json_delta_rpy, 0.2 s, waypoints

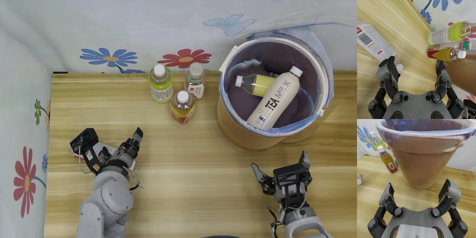R 353 -256 189, 96 11 -27, 11 -99 1, 121. L 442 119 142, 68 -15 -72, 38 -76 52, 98. Camera 207 8 1283, 24 -3 -97, -12 -99 0

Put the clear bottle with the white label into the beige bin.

{"left": {"position": {"x": 4.1, "y": 36.3, "z": -13.9}, "rotation": {"roll": 0.8, "pitch": 5.4, "yaw": 3.5}}}
